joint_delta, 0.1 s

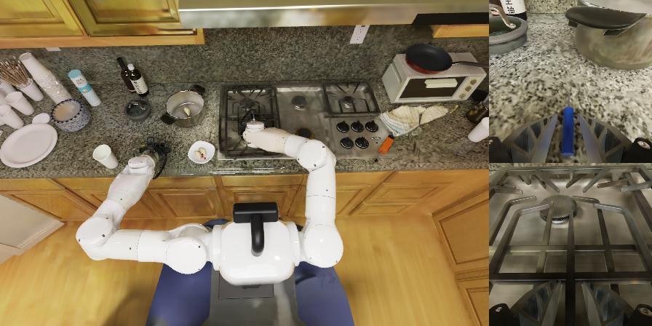R joints 13 -83 -36 -67 145 4 -42, 694 -8 24, 77 2 -64, 3 -100 0, 21. L joints 139 4 -118 -97 -95 14 8, 559 454 33, 83 -1 -55, 0 -100 1, 22. Camera -160 18 1092, 49 1 -87, 0 -100 -2

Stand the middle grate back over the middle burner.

R496494500516499507506500 L500500500500500500500499
